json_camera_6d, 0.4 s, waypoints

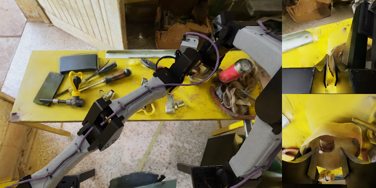R 263 -113 669, -4 17 98, 83 55 -6, 50. L 212 -141 668, 46 -58 67, 89 29 -36, 11. Camera 613, 3 -38 -92
{"right": {"position": [0.263, -0.113, 0.669], "rotation": [0.552, -0.817, 0.166, 0.833, 0.550, -0.063], "gripper": 0.050}, "left": {"position": [0.212, -0.141, 0.668], "rotation": [-0.015, -0.763, -0.647, 0.886, 0.290, -0.363], "gripper": 0.011}}

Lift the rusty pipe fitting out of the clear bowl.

{"right": {"position": [0.268, -0.107, 0.700], "rotation": [0.560, -0.815, 0.150, 0.828, 0.555, -0.078], "gripper": 0.051}, "left": {"position": [0.212, -0.141, 0.668], "rotation": [-0.017, -0.762, -0.647, 0.886, 0.288, -0.362], "gripper": 0.000}}
